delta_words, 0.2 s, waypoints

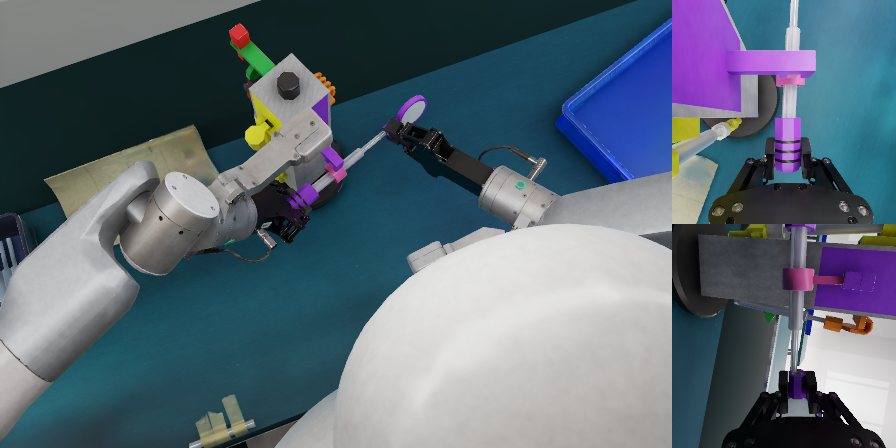R 77 885 362, -78 21 59, -21 -97 8, 15. L -52 894 272, 40 85 34, 67 -2 -75, 22. Camera 1034, 0 96 27, 100 0 0

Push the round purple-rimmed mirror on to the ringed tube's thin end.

R right 1 up 2 tipaway 0 close 15 L right 0 tipaway 0 close 22
